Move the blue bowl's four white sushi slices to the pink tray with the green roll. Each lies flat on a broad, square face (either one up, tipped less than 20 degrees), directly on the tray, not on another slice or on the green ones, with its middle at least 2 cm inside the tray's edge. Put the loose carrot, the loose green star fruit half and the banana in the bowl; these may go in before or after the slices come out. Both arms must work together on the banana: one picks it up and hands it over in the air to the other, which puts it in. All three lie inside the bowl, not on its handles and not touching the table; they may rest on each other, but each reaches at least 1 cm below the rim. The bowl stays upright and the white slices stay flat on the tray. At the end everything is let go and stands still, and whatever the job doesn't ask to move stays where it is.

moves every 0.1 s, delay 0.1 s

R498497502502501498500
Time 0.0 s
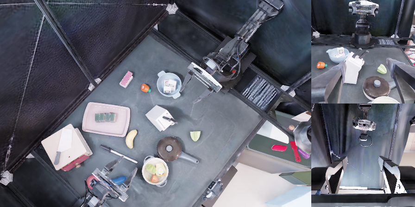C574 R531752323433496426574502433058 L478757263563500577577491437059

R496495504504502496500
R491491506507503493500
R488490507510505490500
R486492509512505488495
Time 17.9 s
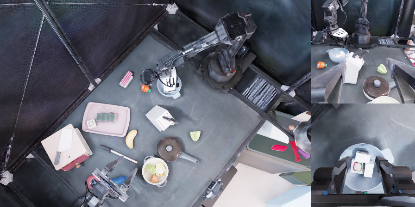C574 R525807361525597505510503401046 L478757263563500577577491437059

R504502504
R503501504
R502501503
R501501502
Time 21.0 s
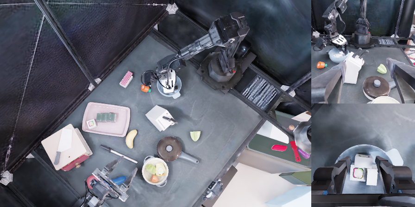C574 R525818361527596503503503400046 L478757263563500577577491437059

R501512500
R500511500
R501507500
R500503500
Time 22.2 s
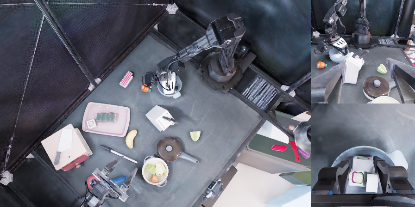C574 R526820361528596503502503400036 L478757263563500577577491437059

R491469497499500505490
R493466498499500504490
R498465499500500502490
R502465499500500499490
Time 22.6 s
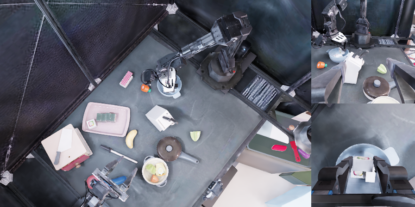C574 R525811361527596503502503400036 L478757263563500577577491437059

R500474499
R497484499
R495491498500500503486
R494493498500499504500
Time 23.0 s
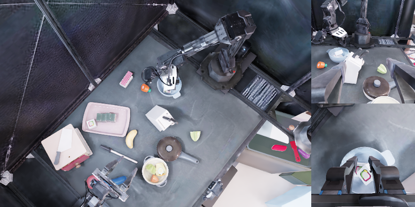C574 R527807361530595504502503400018 L478757263563500577577491437059

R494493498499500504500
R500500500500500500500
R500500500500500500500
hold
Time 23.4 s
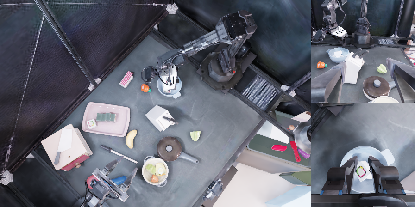C574 R526806361529596504502503400018 L478757263563500577577491437059

hold
R497495507500500501514
R495489514500500501514
R492482525500501502522
R492477533500501502515
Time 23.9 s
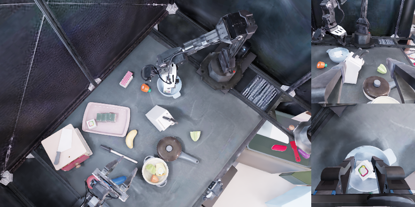C574 R525804365529596504502503400037 L478757263563500577577491437059

R494483527500500501508
R497489517
R499494510500499500500
R499496506
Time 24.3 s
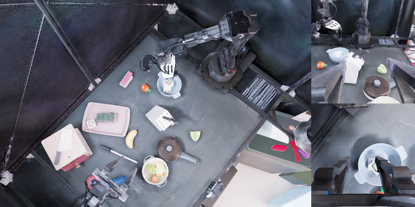C574 R525799372529596504502503400045 L478757263563500577577491437059

R498497505
R498497503
R498497501
R498498501
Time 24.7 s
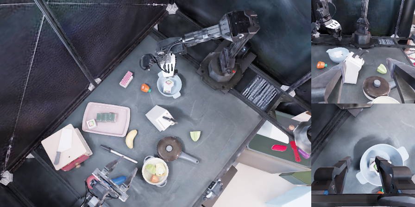C574 R525799373529596504502503400045 L478757263563500577577491437059

R499498501
hold
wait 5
R500501499499498500500
R501502497498495501500
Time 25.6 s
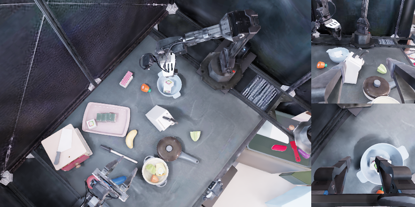C574 R524799373528596504503503400045 L478757263563500577577491437059

R498504496496490505500
R497506494494486507500
R497508493493484507500
R498509493492483506500
